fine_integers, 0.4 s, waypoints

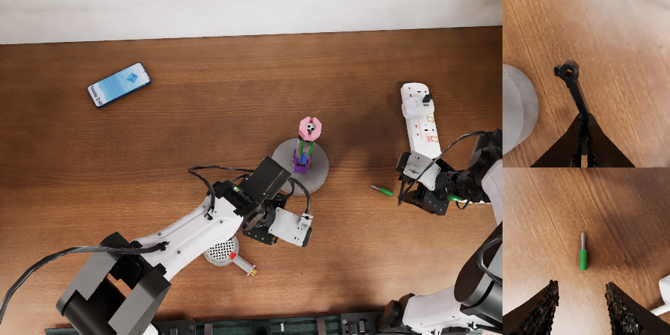R 284 -320 66, 24 42 -88, 88 -47 2, 42. L 224 -38 57, 1 -43 -90, -89 40 -20, 6. Camera 33 24 906, 35 0 -94, -4 -100 -1
28423,-31993,6646,-24220,-14584,-6365,4195,22400,-3785,5710,15128,-24351,5610,571

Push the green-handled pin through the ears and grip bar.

28688,-31317,6176,-23879,-14565,-6399,4166,23086,-4581,8884,15315,-20431,8477,0
